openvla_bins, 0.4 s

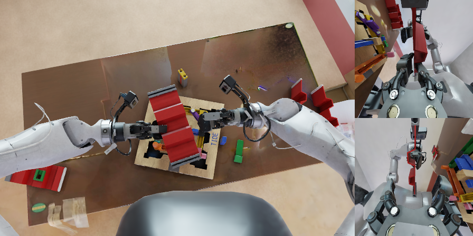R 69 6 781, -100 7 -6, -5 18 98, 101. L -42 32 772, 100 -7 6, 5 -19 -98, 3. Camera 1005, 0 -28 -96

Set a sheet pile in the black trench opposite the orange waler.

128 128 128 128 128 128 217 128 127 128 128 128 128 0
